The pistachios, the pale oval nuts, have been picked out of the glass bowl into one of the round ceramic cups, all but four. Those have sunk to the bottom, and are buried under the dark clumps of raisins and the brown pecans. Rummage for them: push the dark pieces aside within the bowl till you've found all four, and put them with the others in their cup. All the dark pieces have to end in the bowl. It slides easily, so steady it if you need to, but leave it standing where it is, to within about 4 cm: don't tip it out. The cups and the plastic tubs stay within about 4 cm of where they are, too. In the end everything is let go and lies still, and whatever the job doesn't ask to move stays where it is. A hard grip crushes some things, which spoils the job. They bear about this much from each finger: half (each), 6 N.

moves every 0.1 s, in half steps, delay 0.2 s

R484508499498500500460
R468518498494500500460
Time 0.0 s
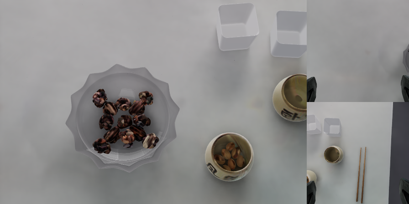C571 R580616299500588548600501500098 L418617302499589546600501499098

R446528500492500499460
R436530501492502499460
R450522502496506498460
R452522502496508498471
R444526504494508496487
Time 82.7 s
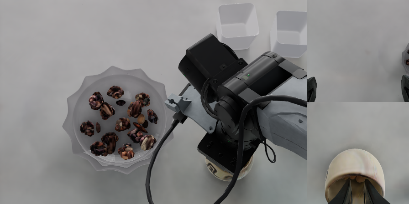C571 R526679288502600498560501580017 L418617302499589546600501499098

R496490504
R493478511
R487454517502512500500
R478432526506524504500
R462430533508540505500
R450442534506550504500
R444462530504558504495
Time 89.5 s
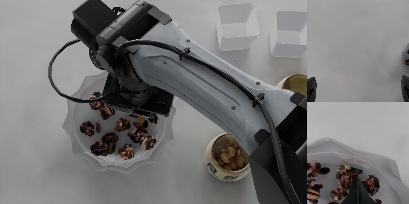C571 R492685306501600497597498475000 L418617302499589546600501499098

R502512498
R504508498
R504502500
R504502498498500498532
R504502498498500498532
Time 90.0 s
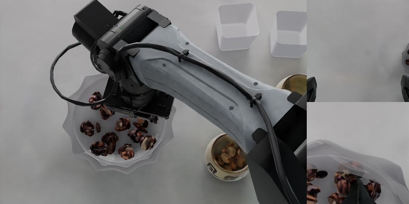C571 R492686306501600497597498475000 L418617302499589546600501499098

R502502500498500498519
R506504500
R504504502
R504504502
R498498506502500500500
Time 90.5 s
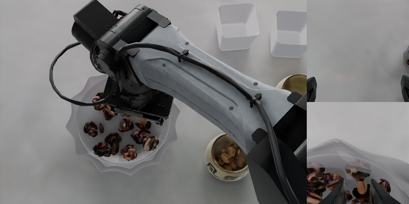C571 R491686306500600497597499475031 L418617302499589546600501499098

R493494513504500502500
R493484513
R495474512
R495456510504500502485
R495440510504500504485
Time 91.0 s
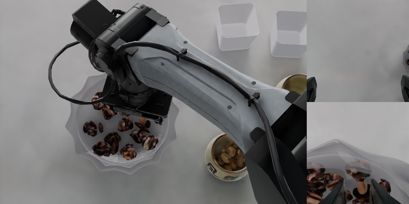C571 R491686307501600497597499475031 L418617302499589546600501499098

R491430513506500506493
R491428511506500506500
R496456500506500504500
R499484492506500504500
R505500484
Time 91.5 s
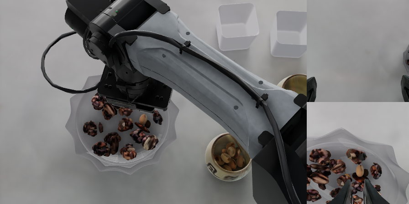C571 R491678307502600496597497475017 L418617302499589546600501499098

R509494483
R503480492506500506500
R498472502509500507500
R494470506509500507500
R494474504509500507500
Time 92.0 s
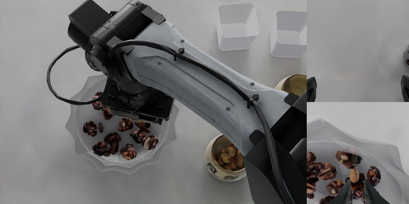C571 R493684304505600493597493476017 L418617302499589546600501499098

R494480506509500507500
R496482504508500505500
R498478502506500506500
R498476502506500506500
R498476502506500506500
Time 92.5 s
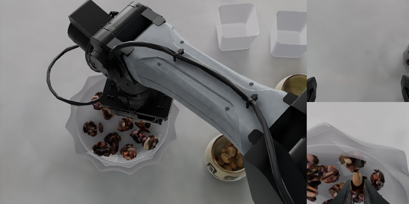C571 R492685304504600494597495475017 L418617302499589546600501499098

R498474502506500506500
R498474502506500506500
R498472502506500506500
R498474502506500506500
R498480502
R500492500
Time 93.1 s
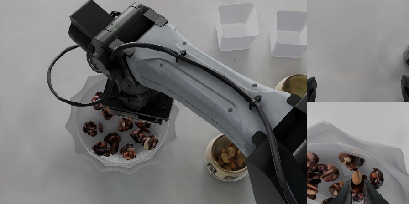C571 R492683304503600495597496475017 L418617302499589546600501499098

hold
R502504500
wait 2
R500508496
R499510492
R499516492
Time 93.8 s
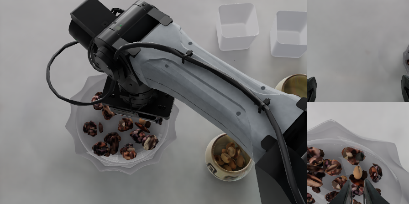C571 R492682304501600497597498475017 L418617302499589546600501499098

R500516498
R500516500
R502516500
R504514500
R502514502
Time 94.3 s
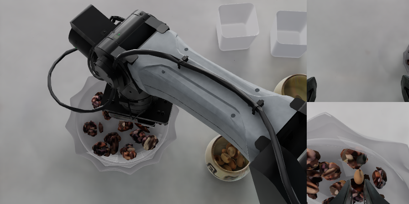C571 R491685303501600497597498475017 L418617302499589546600501499098

R500516504
R500516504
R502516502
R504516500
R504514500
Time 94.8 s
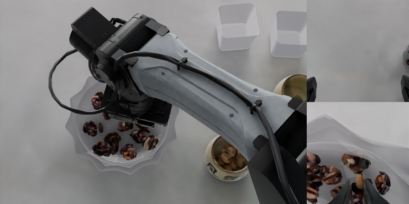C571 R491686304500600498597499475017 L418617302499589546600501499098

R504514500
R504514500
R504514500
R504514500
R504514500
R504512500
R504512500
R502512500
R502508500
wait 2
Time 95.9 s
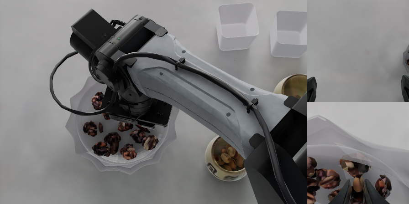C571 R491688304501600497597498475017 L418617302499589546600501499098

hold
R500502500500500498495
R500502500500500498495
R500500500500500500495
R500496502500500500495
R500496502500500500495
R498496502500500500495
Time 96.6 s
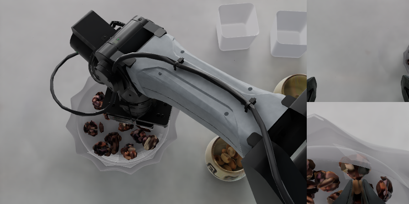C571 R491689304502600497597498475012 L418617302499589546600501499098

R498496502500500500509
R493492509502500504500
R487488515504500506500
R489476511504500506500
R492464505
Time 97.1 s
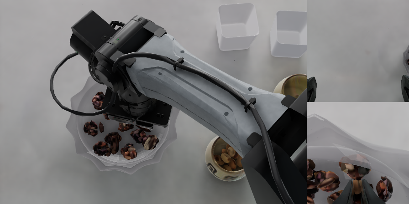C571 R491689304502600497597498475012 L418617302499589546600501499098

R492438507
R490412507504500504500
R497394508507500508500
R504388504509500509500
R533408487507500508500
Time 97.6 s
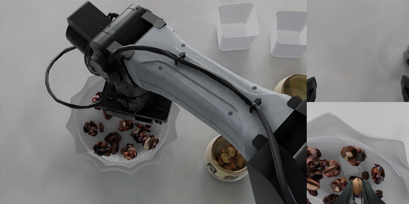C571 R491682304503600495597496475012 L418617302499589546600501499098

R549414480509500511500
R568426471509500509500
R580448468507500508500
R580468464504498506500
R581476462504496506500
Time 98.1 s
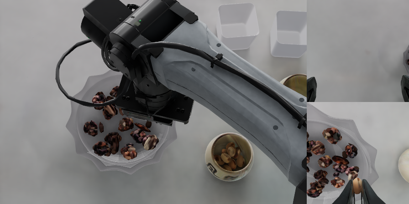C571 R498671300503600495597495475012 L418617302499589546600501499098

R562476471504496506500
R558476474504496506500
R554480476506496506500
R556484476504496506500
R549482480506496506500
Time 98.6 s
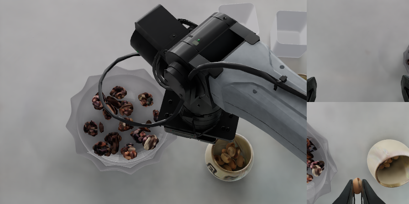C571 R514670292503600495596495474012 L418617302499589546600501499098

R535484485506496506500
R525490490504496506500
R519496493504496506500
R518500493504496506500
R516498493504496506500
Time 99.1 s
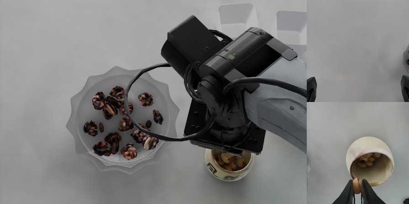C571 R521670289503600495597495474012 L418617302499589546600501499098

R516496493504498506500
R516496495506498506500
R516496493506498506500
R512490495504498506500
R508486497504498506500
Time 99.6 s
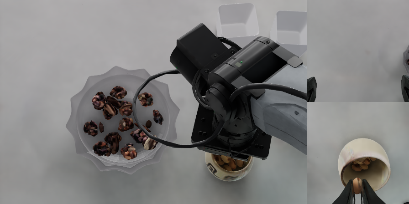C571 R524673287504600494597495475012 L418617302499589546600501499098

R506484500506498506500
R504484500506498506500
R504484500506498506500
R504484500506498506500
R504488500504498506500
R502494500
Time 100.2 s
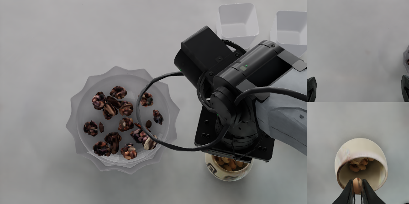C571 R525673287503600495597496475012 L418617302499589546600501499098

hold
hold
hold
R506512494
R509520491
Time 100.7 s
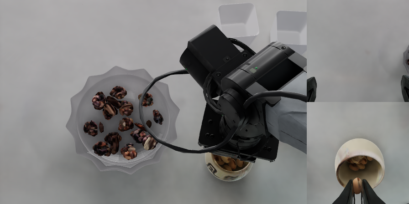C571 R525672287502600497597498476012 L418617302499589546600501499098

R511516489
R504514496
R500512500
R498516500
R500518498
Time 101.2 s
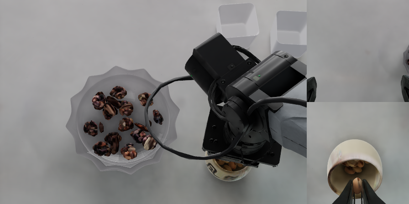C571 R527675286502600497597498476012 L418617302499589546600501499098

R500514498
R498514500
R496516502
R496516500496502498514
R500514498494502498505
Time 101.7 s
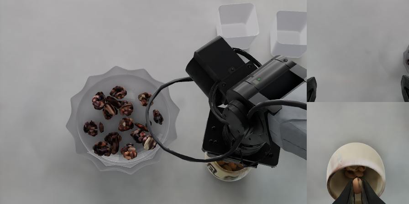C571 R527677286501600498597499476012 L418617302499589546600501499098

R500514496494502498500
R500514496494500496500
R498514496494500496500
R498514496494500496500
R498510496
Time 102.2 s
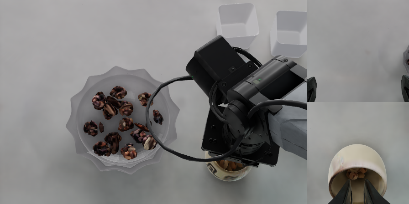C571 R527677287500600499597500476017 L418617302499589546600501499098

R498504498
hold
hold
hold
hold
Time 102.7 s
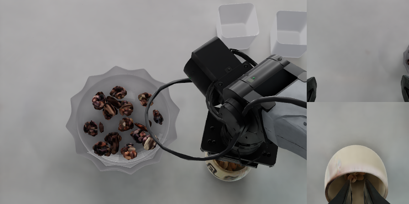C571 R527679287502600497597497476017 L418617302499589546600501499098

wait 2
R498498502
R498498502
R498498502
R498498502
R498498502
R498498502
R495488508
R491478513
R491458515
R493446513
R492430501
R489422491
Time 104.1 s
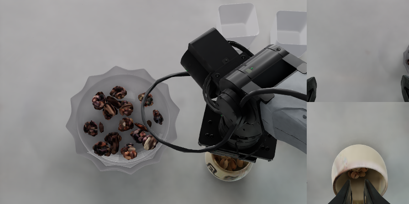C571 R526675288502600496597497476017 L418617302499589546600501499098

R488422473
R481422459508500505500
R485438459509502507500
R492454471509502507500
R499470480506504506500
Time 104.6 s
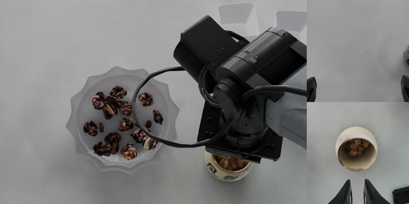C571 R524662284504600494597495477017 L418617302499589546600501499098

R499476480
R501478480
R502478478
R502480478
R503484482
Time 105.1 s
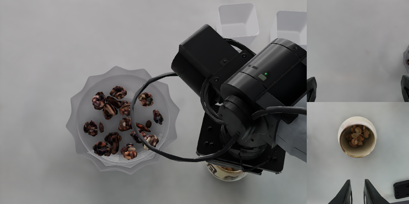C571 R523658281502600496597497475017 L418617302499589546600501499098

R503488486
R505490490
R505492490
R503494492
R503498492
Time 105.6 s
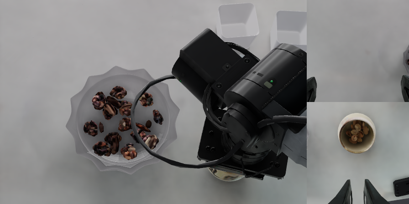C571 R523656279501600497597498475017 L418617302499589546600501499098

R504504494
R504506496
R502504498
hold
hold
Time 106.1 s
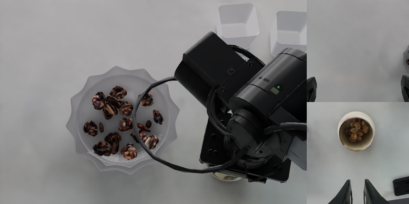C571 R524656278500600498597499475017 L418617302499589546600501499098

hold
hold
hold
hold
hold
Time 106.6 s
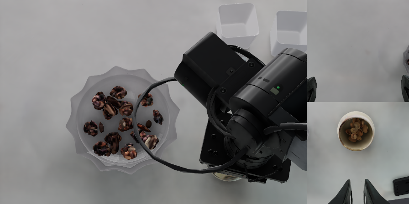C571 R524656278501600498597499475017 L418617302499589546600501499098

hold
hold
hold
hold
hold
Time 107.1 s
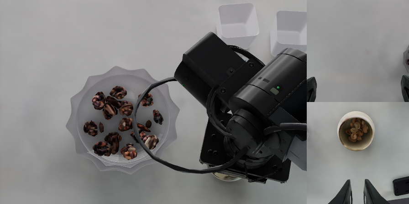C571 R524656278501600498597499475017 L418617302499589546600501499098

hold
hold
hold
hold
hold
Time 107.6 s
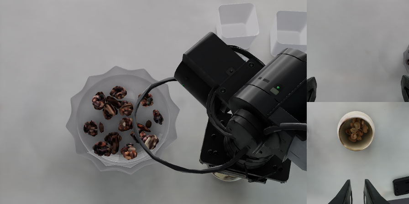C571 R524656278501600498597499475017 L418617302499589546600501499098

done
